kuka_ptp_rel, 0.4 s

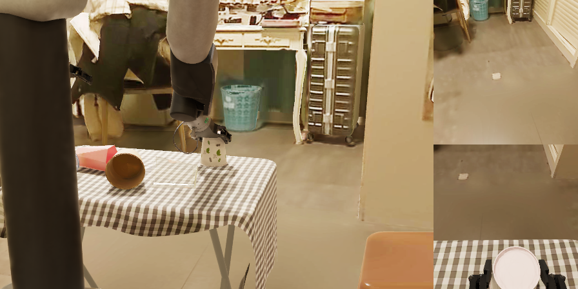R joints 20 8 -49 -30 45 -16 -17, 515 -182 66, 82 -3 -57, -3 -100 0, 59. L joints -11 11 10 -63 -9 17 -5, 578 230 193, 81 -11 -57, -15 -99 -2, 70. Camera -850 -538 456, 93 24 -28, 25 -97 0

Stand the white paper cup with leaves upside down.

R: PTP_REL {A1 0.01, A2 -0.06, A3 -0.02, A4 0.46, A5 -0.01, A6 -0.32, A7 0.39}
R: GRIP(70.4)
